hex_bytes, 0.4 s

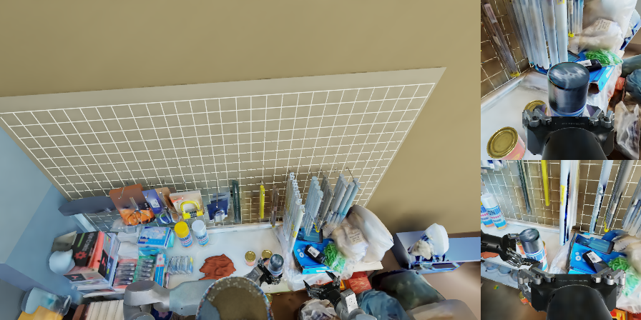R 275 1085 384, -29 56 77, 93 -1 36, 104. L 131 1190 467, 60 57 56, 64 8 -76, 86. Camera 1283, -2 71 70, 100 3 0

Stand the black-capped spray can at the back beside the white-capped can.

800800800800800800000803806800800800800A99
